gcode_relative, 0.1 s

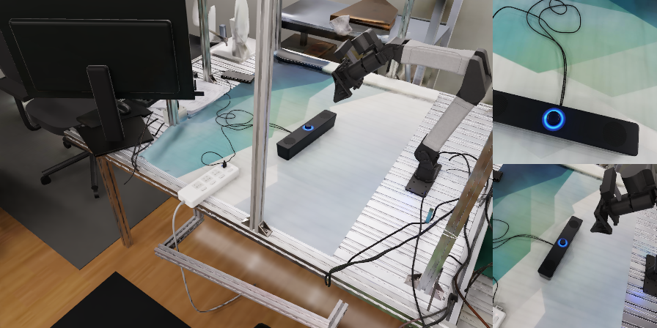R 346 1 211, 71 5 -71, 10 -99 4, 74. Camera -107 1193 914, 45 -63 -64, -81 -58 0

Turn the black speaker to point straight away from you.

G91 G1 X4.7 Y0.3 Z-5.0 A-1.1 B1.3 C3.5 S74.0
